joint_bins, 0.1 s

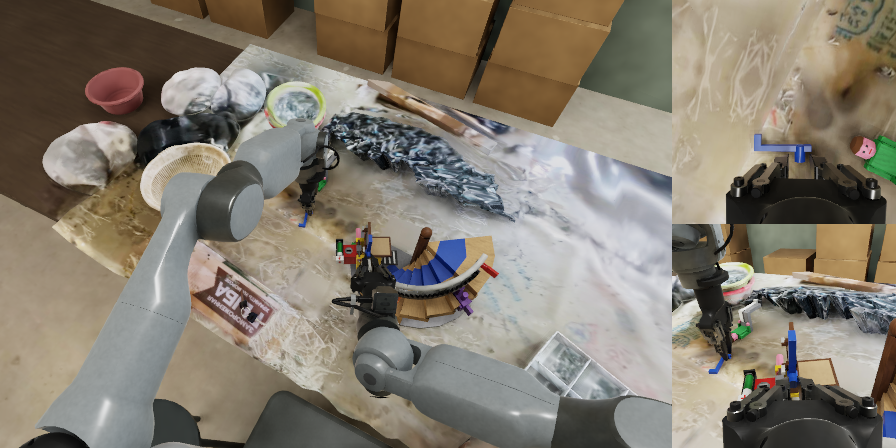R joints 24 60 -83 114 103 8 56, 544 77 136, 77 40 -50, 44 -90 -5, 12. L joints 143 80 -33 -36 91 -9 -59, 668 298 17, 2 2 -100, 95 30 3, 25. Camera 135 -39 949, 47 23 -85, 44 -90 0

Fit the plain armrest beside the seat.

128 128 128 128 128 128 128 0 128 126 124 127 132 127 128 69
